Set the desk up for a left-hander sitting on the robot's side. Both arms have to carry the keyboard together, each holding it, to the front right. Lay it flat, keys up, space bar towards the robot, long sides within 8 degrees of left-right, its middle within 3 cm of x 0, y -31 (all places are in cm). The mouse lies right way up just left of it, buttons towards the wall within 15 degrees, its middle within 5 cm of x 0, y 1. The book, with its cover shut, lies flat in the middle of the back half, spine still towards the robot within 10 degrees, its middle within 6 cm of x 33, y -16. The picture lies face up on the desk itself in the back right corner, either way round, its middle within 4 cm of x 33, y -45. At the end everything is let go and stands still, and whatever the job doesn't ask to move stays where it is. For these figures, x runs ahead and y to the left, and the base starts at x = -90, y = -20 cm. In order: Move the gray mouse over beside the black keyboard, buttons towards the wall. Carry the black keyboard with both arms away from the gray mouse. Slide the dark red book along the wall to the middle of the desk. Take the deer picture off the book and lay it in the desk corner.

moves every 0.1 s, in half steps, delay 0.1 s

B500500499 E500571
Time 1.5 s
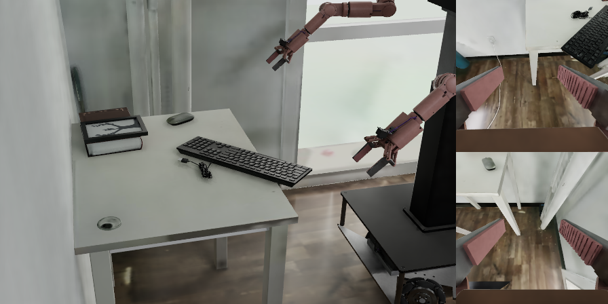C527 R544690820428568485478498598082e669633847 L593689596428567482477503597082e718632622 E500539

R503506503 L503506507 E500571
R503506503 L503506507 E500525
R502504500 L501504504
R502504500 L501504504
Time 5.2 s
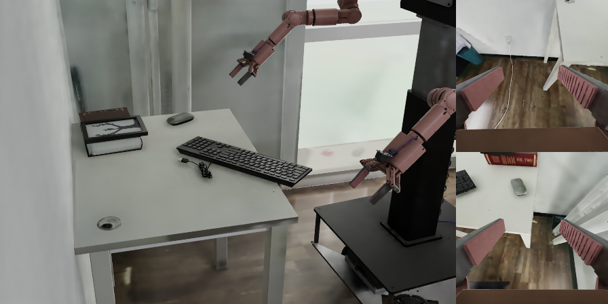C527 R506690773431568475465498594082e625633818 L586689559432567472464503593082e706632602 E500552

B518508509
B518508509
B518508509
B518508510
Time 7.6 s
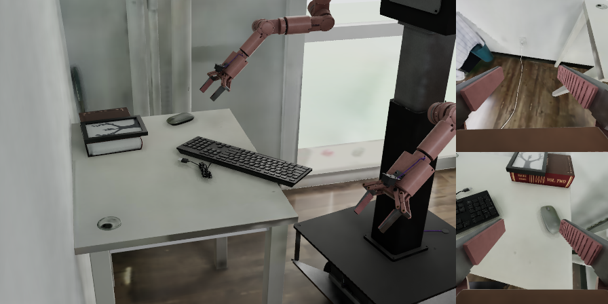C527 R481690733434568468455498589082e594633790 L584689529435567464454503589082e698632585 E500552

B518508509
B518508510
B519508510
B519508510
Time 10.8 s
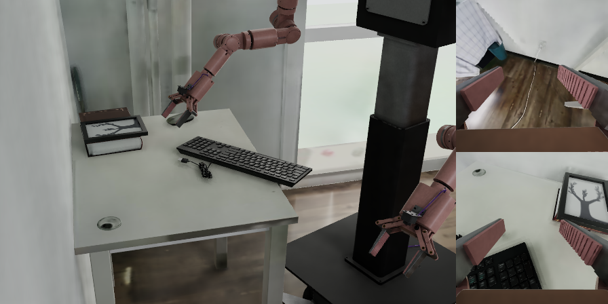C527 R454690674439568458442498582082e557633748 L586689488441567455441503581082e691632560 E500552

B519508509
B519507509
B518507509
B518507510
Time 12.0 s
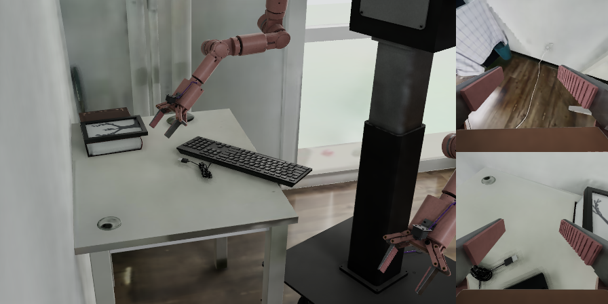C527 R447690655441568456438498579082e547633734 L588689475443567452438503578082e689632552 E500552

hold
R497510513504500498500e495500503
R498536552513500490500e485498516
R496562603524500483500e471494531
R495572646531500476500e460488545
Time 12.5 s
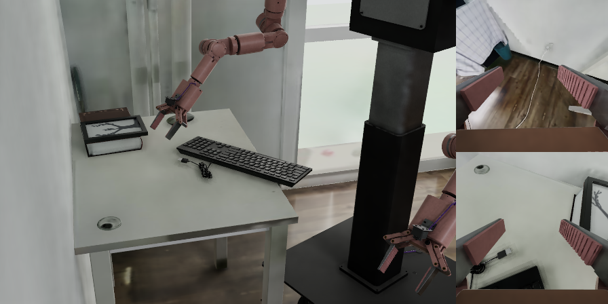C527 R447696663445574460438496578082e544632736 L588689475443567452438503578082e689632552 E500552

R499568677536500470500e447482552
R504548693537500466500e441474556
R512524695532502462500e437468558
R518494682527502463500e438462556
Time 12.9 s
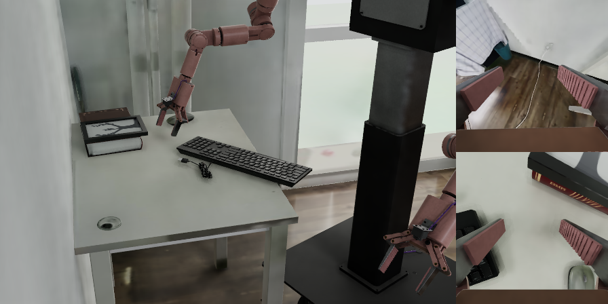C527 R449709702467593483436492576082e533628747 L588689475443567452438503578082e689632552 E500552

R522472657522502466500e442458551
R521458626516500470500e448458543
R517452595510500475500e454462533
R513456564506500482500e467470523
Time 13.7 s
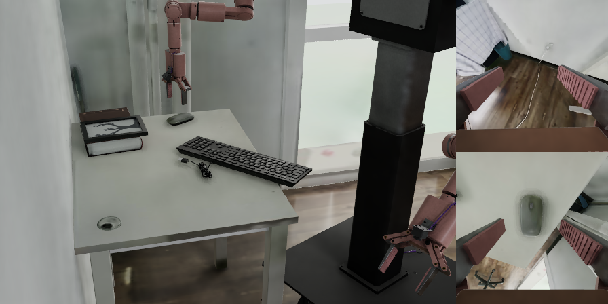C527 R456698740500600499434500575082e518616760 L588689475443567452438503578082e689632552 E500552

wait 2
R502512501
R503524502
R505528504
R506528502
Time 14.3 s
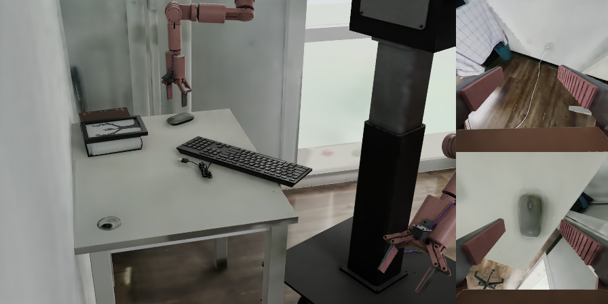C527 R456701741499600499434500575082e518616760 L588689475443567452438503578082e689632552 E500552

R506526502
R506526502
R506528502
R506528502
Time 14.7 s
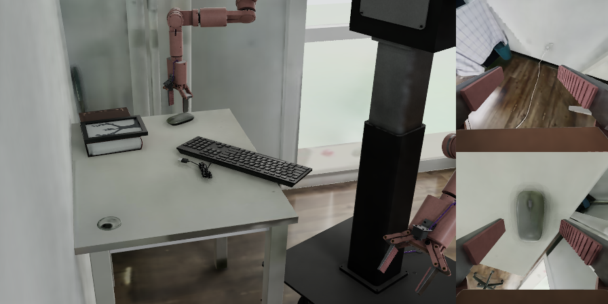C527 R457707741499600499434500575082e520618758 L588689475443567452438503578082e689632552 E500552

R503526502
R502526501
R501528498
R501528498
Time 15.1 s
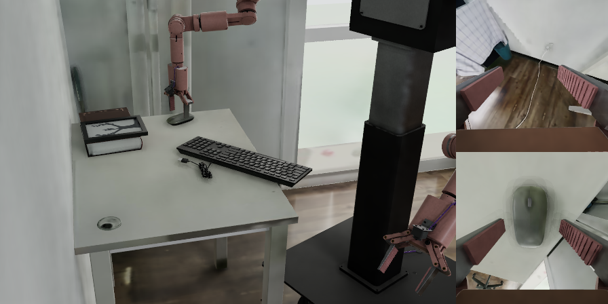C527 R457713742499600499434500576082e520619757 L588689475443567452438503578082e689632552 E500552

R501514498500498500493
R500502500500498500493
R502502501500500500487
R500500500500500500487
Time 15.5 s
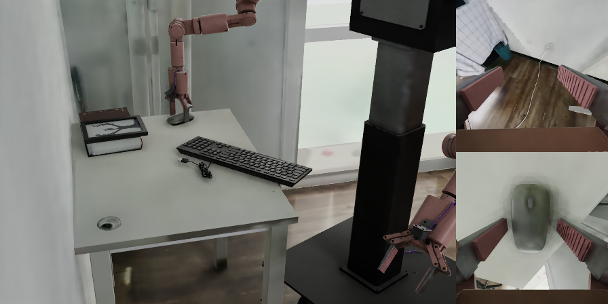C527 R458716742500600499434500575075e520619755 L588689475443567452438503578082e689632552 E500552

R500500500500500500487
R500500500500500500487
R500500500500500500487
R500500500500500500487
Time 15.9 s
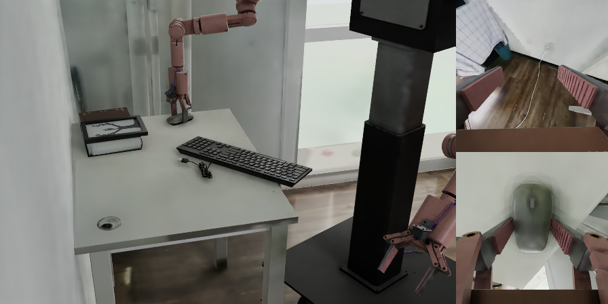C527 R458716742500600499434500575057e520619755 L588689475443567452438503578082e689632552 E500552

R500500500500500500487
R500502500500500500493
R500502500500500500493
R500488500500500500493
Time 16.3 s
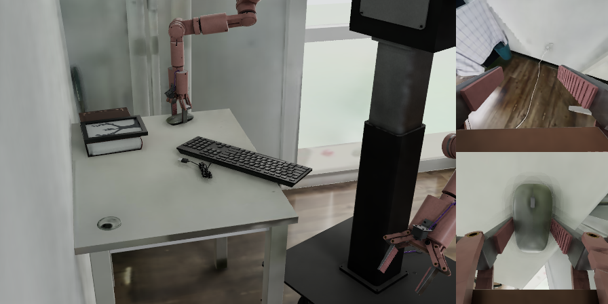C527 R458716742500600499434500575056e520619756 L588689475443567452438503578082e689632552 E500552

R500476500
R500478500
R500478497
R502476494
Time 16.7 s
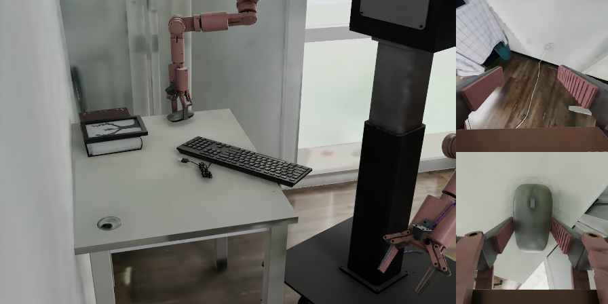C527 R458712741500600499434501575056e520619757 L588689475443567452438503578082e689632552 E500552

R502474494
R502474494
R502476494
R501480496
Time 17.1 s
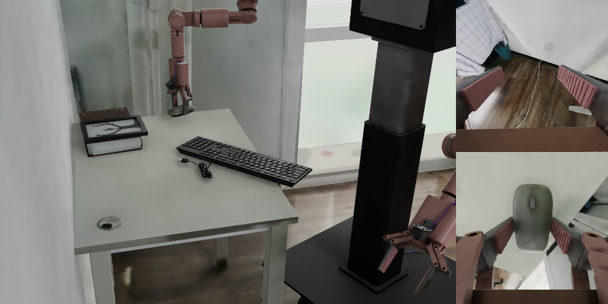C527 R459706740500600499434501575056e521618759 L588689475443567452438503578082e689632552 E500552

R503482490
R507482485
R506482482
R506482482
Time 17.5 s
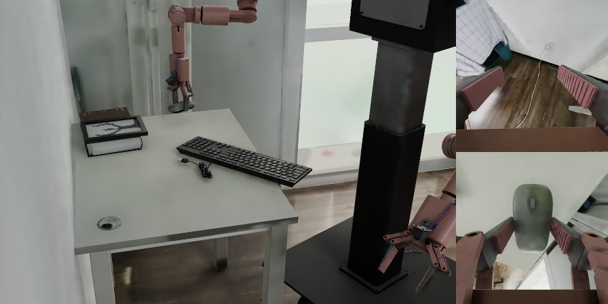C527 R460701737500600499433500575056e521618759 L588689475443567452438503578082e689632552 E500552

R506482482
R506482482
R506482482
R505486487
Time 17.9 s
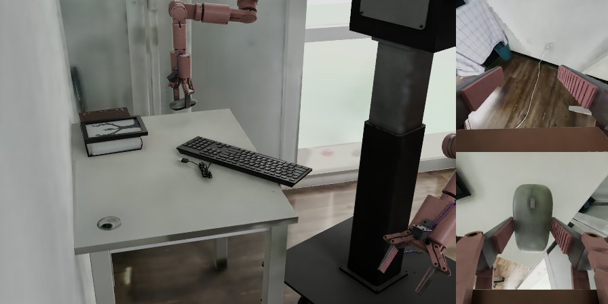C527 R462697733500600500433500575056e521618759 L588689475443567452438503578082e689632552 E500552

R502494494
hold
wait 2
R506504489501504498490e502506491
R522514462501512496490e502518468
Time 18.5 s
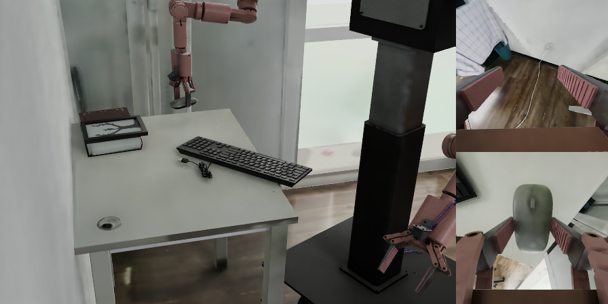C527 R462696732500600500434500575056e521619758 L588689475443567452438503578082e689632552 E500552

R541522425499520492490e506530441
R553520389500528487490e507536414
R560510362500530487490e505534392
R561496347500528490490e508526382
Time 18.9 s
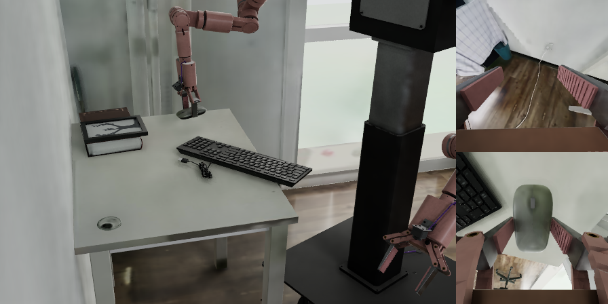C527 R473700710509600500452504588056e522624741 L588689475443567452438503578082e689632552 E500552

R557482346501524493490e510516381
R547472362501520496490e508506392
R537470392500516497490e507498414
R522478433498508499490e505496448
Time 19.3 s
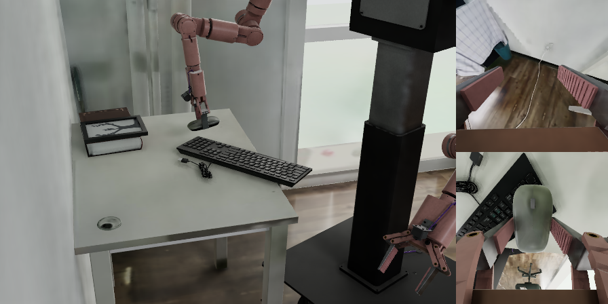C527 R483695684513599500467505594056e524627722 L588689474443567452438503578082e689632552 E500552

R508492473e500498480
R501500496
hold
hold
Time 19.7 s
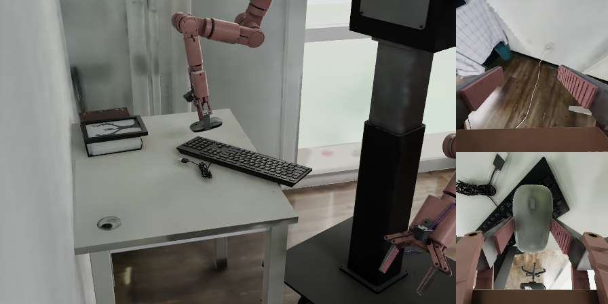C527 R485693678513599499469505595056e525627714 L588689474443567452437503578082e689632552 E500552

hold
R507510478501504498490e505500481
R527534420503512500490e524496437
R556550354503514502490e547488392
R586544306502508507490e565474365
R596520293501500516490e572458366
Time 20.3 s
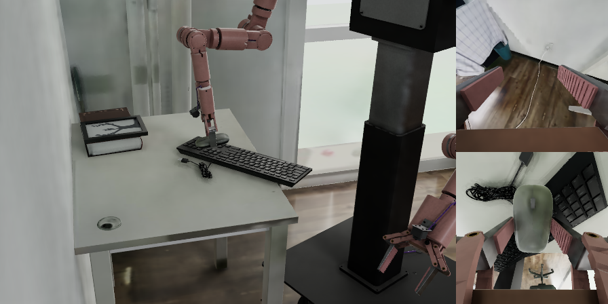C527 R493701657511599501478502598056e531625700 L588689475443567453438503578082e689632552 E500552

R586496318496494518490e565454391
R559484379496492512490e543464432
R524490453498494506490e517486475
R506498492
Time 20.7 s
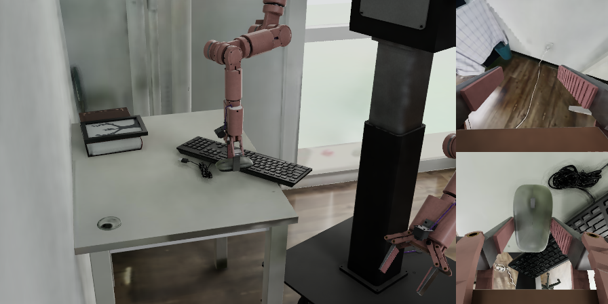C527 R508701624500600499475501597056e542617679 L589689474443567452437503578082e690632552 E500552

hold
hold
hold
R498514499
R498526499
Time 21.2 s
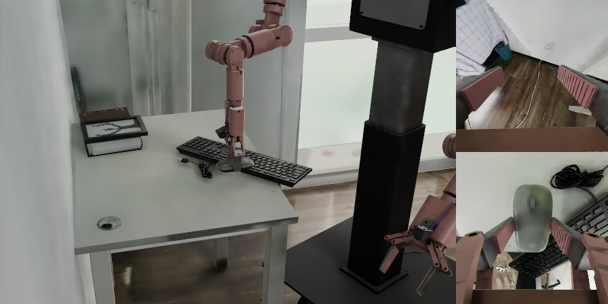C527 R508702624500600499474501597056e543617679 L588689474443567452437503578082e690632552 E500552

R500526500
R500526500
R500518500
R500518500
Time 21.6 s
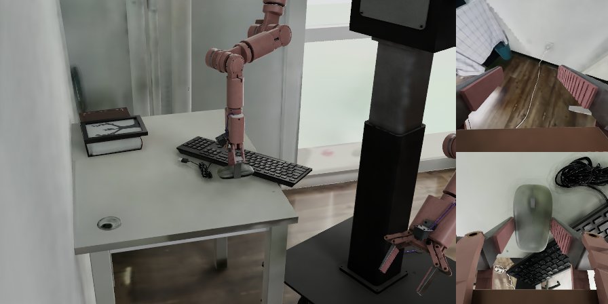C527 R509707624500600499474501596056e542616679 L588689474443567452437503578082e689632552 E500552

R500524500
R500526500
R500528500
R500516500
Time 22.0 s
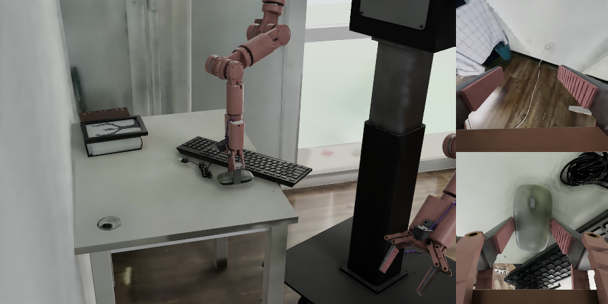C527 R508712623500600499474501596056e541616679 L588689474443567452437503578082e689632552 E500552

R499510502
R500512500
R502508501501502498520
R500502500500502500520
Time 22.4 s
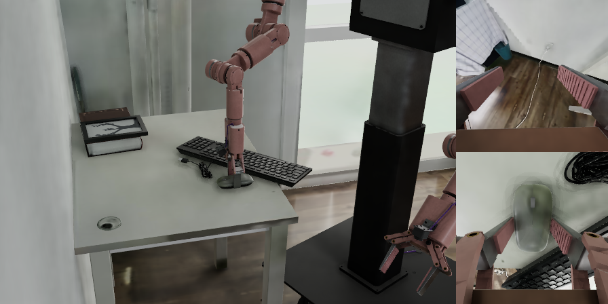C527 R508715623500600499474501597058e540615678 L588689474443567452437503578082e689632552 E500552

R498500499500500500515
hold
hold
hold
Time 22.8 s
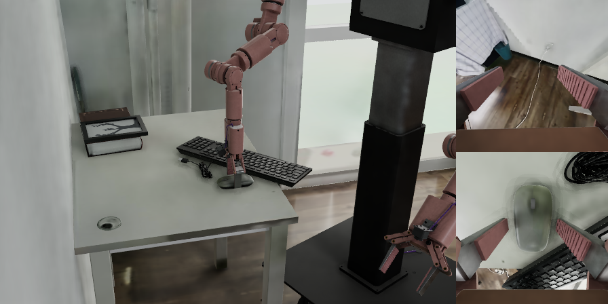C527 R508715623500600499474501597075e540615678 L588689474443567452437503578082e689632552 E500552

hold
R500488500
R502476501
R498474499
R498474499
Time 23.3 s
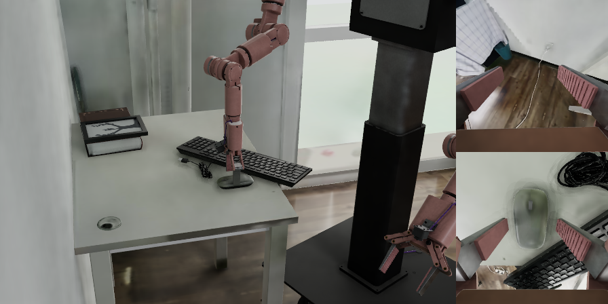C527 R507711624500600500475500597075e541616678 L588689474443567452437503578082e689632552 E500552

R498474499
R500482500
R500482500500500500507
R500476500500500500507
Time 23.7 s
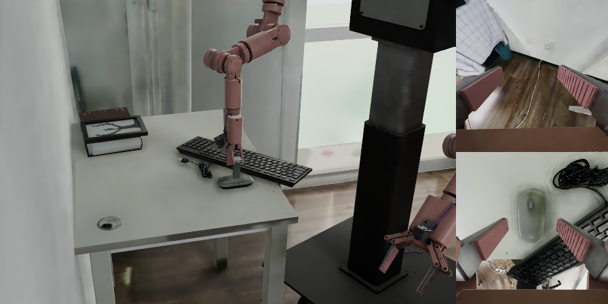C527 R507707624500600500475500597075e541616679 L588689474443567452437503578082e689632552 E500552

R498472499499500502505
R498476499
R500488500
hold
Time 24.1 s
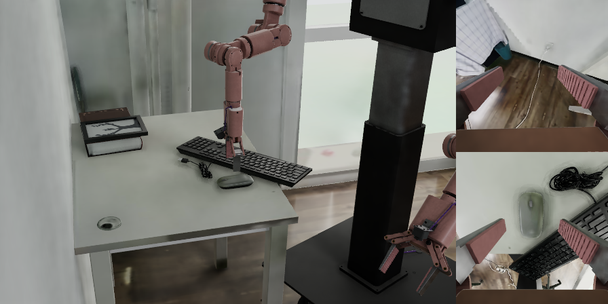C527 R507702624500600499476501597080e542616679 L588689474443567452437503578082e689632552 E500552

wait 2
B503496495
B505491489
B506487485
B507483482
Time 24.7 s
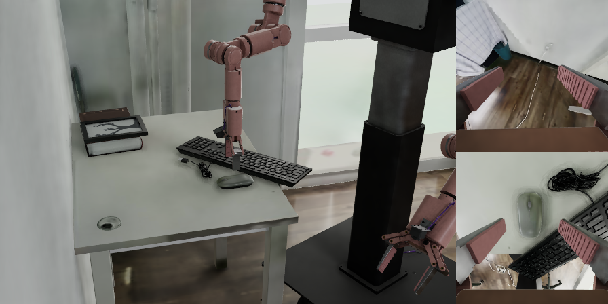C527 R506701625499600499476501597080e542616680 L586689475443567453438503578082e688632552 E500552

B507482481
B507481481
B507482481
B507482480
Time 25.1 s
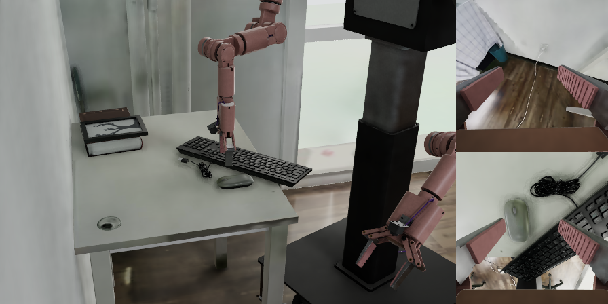C527 R501701632499600499480501598080e539616686 L576689479441567455441503581082e680632552 E500552

B507482480
B507482480
B507481480
B507481481
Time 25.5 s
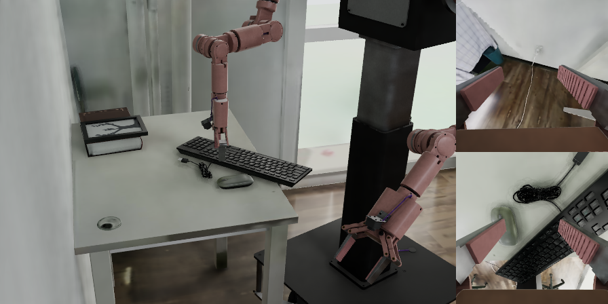C527 R497701640499600499484501599080e536616692 L565689484440567457444503583082e672632553 E500552

B507481481
B507482481
B507482481
B507482480
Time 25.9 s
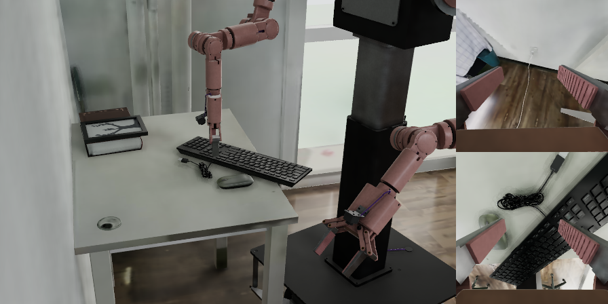C527 R492701648499600499487501599080e534616699 L554689490438567460447503585082e664632554 E500552

B507482480
B507482480
B507482480
B507482481
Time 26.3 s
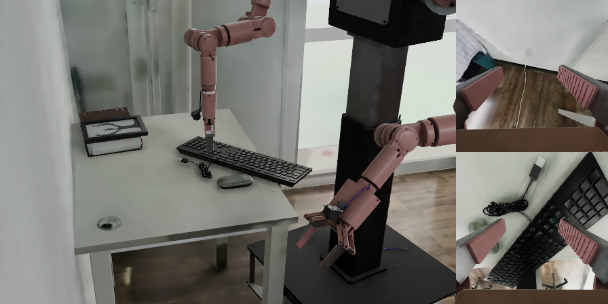C527 R488701656499600499491501600080e531616705 L544689495436567462451503587082e656632556 E500552

B507482481
B507481480
B507481480
B507481480
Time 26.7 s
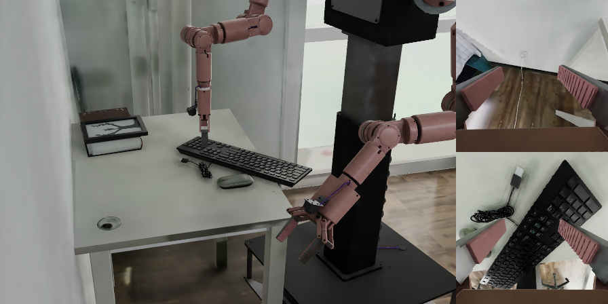C527 R484701664499600499495501600080e529616711 L534689501435567464454503589082e649632558 E500552

B507482480
B507482481
B507482481
B507482481
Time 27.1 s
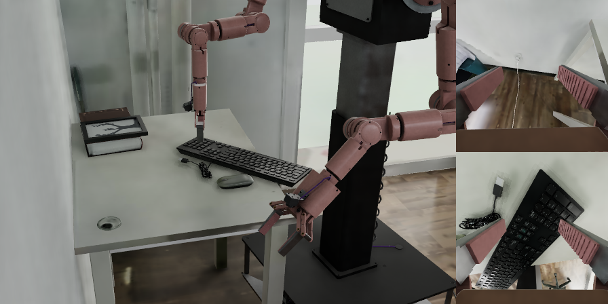C527 R481701673499600499499501600080e528616718 L524689508434567467458503590082e641632560 E500552

B507482481
B507482480
B507482480
B507482480
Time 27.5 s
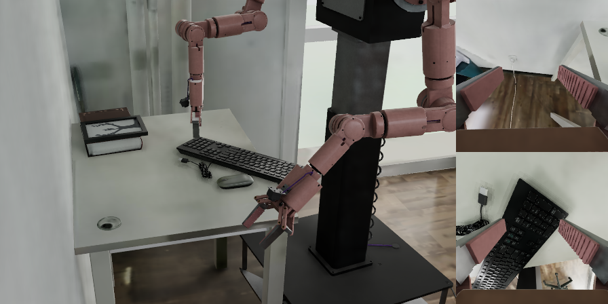C527 R478701681499600499503501600080e526616725 L515689515433567470461503592082e633632562 E500552

B507482480
B505486486
B504491492
B502495496
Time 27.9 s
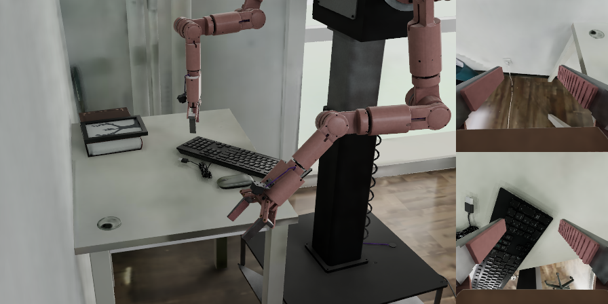C527 R475701689499600499506501600080e525616731 L506689522431567472464503593082e627632565 E500552

hold
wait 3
R500502500500502500500e498500499
R502502501500508500500e499500502
R501502503500518500500e499502502
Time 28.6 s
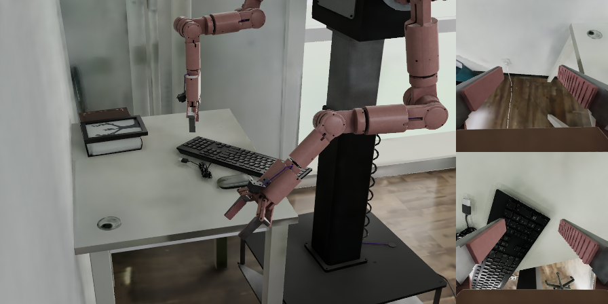C527 R475701690499600499509501600080e525617732 L505689523431567472465503594082e625632565 E500552

R502504505500526500500e501502503
R502506507500532500500e502504505
R504506508500540500500e502506505
R503506510500544500500e504506506
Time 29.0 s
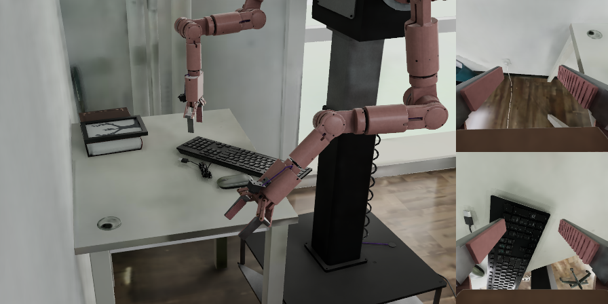C527 R476702691499600499535501594080e526617733 L505689523431567472465503594082e625632565 E500552

R503508510500546500500e504506506
R505508510500548500500e504506508
R505508510500550500500e505508508
R505508510500550500500e505508508
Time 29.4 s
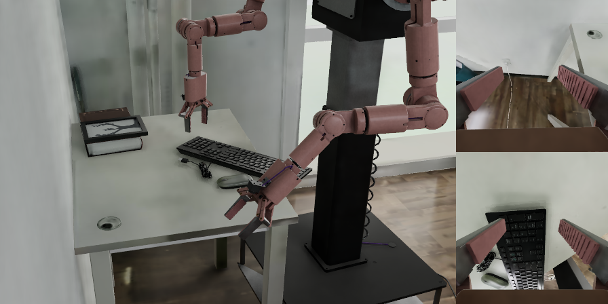C527 R476704693499600499563501577080e527619734 L505689523431567472465503594082e625632565 E500552

R505508510500548500500e505508508
R505508508500546500500e505506508
R505506508500544500500e506506506
R505506508500540500500e506506506
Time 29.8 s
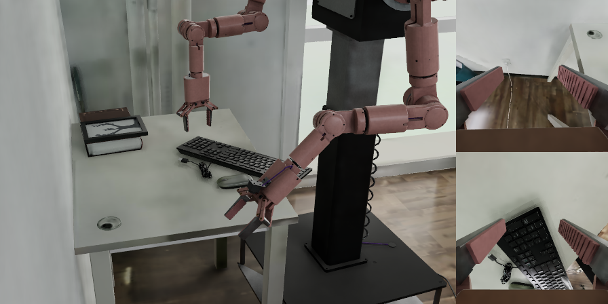C527 R477705695499600499587501549080e528620736 L505689523431567472465503594082e625632565 E500552

R504506508500534500500e504504506
R502504507500528500500e502504505
R502502505500520500500e501502504
R501502503500510500500e501502503
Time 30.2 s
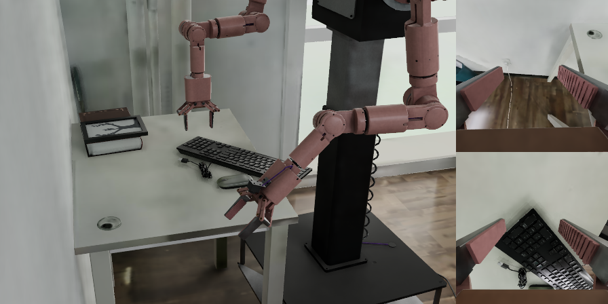C527 R478706696499600499597501526080e529621737 L505689523431567472465503594082e625632565 E500552

Re500500500
hold
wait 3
L498506512501504498500e498500499
L495520549502512490500e491502501
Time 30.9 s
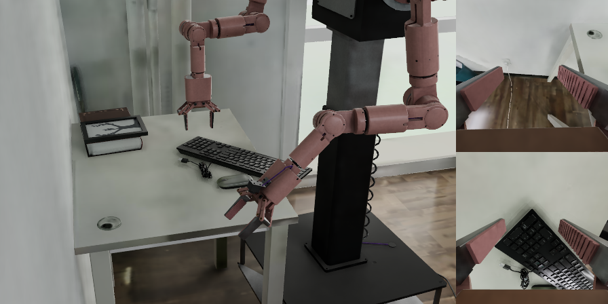C527 R478706696499600499597501523080e529621737 L505689523431567473465502594082e625632565 E500552

L494538598501524481500e482502504
L497548642501538475500e474502508
L508552677498548470500e466502511
L526550699495558466500e461502513
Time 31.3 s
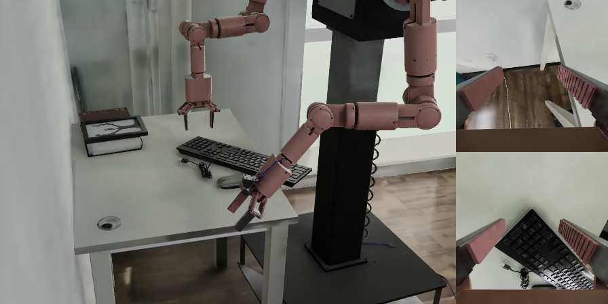C527 R478706696499600499597501523080e529621737 L505699548439579488488507599082e621633566 E500552

L548544707494570464500e456500516
L569532702490576462500e453500517
L590518684487580465500e453498519
L603506655484582469500e458496521
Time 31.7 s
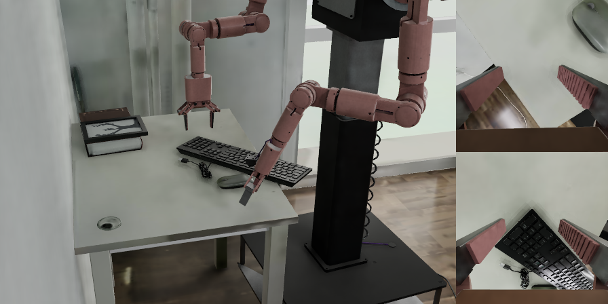C527 R478706696499600499597501523080e529621737 L519708592465593508544509589082e612633570 E500552

L609500621481580472500e460494522
L606494590481576476500e465494521
L594488558482568481500e470494519
L575488534482556485500e475494516
